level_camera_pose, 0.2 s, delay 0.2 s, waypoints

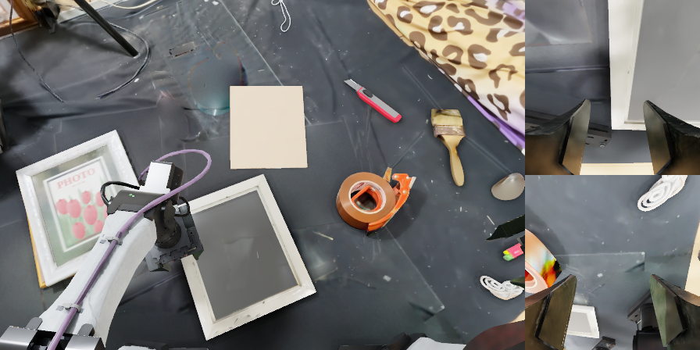R 458 670 125, 8 98 16, 37 12 -92, 78. L -172 754 139, -3 100 2, 93 2 38, 55. Camera 827, 0 91 40, 100 0 0
R615667281508598516537512408078 L457689285497600502593502538055

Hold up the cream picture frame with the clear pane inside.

R625678275503600505505505400078 L458689283499600500593501538054
